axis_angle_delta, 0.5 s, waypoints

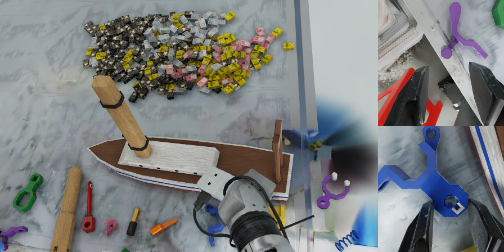R 265 -105 5, 13 23 -96, 87 -50 0, 30. L 162 380 58, 19 25 -95, 81 -58 1, 37. Camera 0 -198 717, 53 25 -81, 14 -97 -21

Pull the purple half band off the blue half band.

right position: 0.0 0.0 0.0; gripper: 0.0
left position: 0.1 0.2 -1.2; rotation: 0.65 0.32 0.69 1.1; gripper: 3.8
